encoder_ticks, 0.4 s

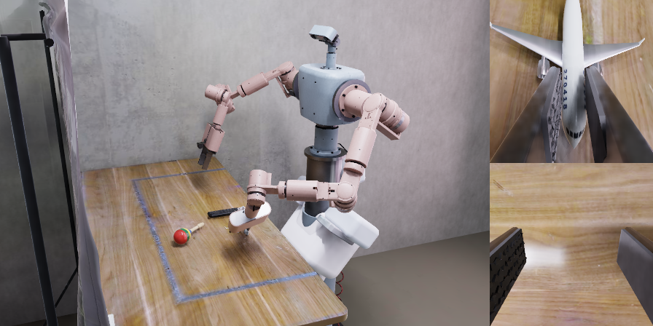R joints -32 66 39 -103 44 106 55, 490 -255 142, 36 0 -93, -1 -100 0, 62. L joints -125 -66 137 -74 -85 73 60, 455 211 38, -13 -71 -70, -98 -3 22, 15. Camera 983 1680 873, -32 -88 -34, -94 34 0
1681,2800,2487,880,2553,3254,2678,62,624,1299,3605,1200,1081,2875,2726,15

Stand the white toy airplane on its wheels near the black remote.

1681,2800,2487,880,2553,3254,2678,62,627,1291,3591,1227,1079,2903,2758,31
